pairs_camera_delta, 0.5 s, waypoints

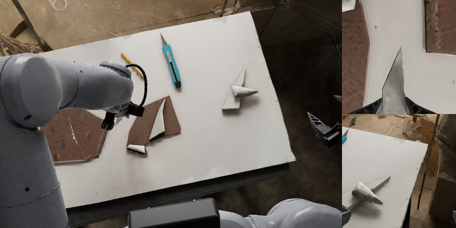R 374 -17 923, -41 -55 72, 86 -51 10, 78. L -139 -11 1065, -1 21 98, -95 -30 6, 16. Camera 1118, 0 -21 -98

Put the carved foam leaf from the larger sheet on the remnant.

L: position x=+54 y=-4 z=+22 rotation rx=-0.3 ry=+3.2 rz=+12.0 grip=-6
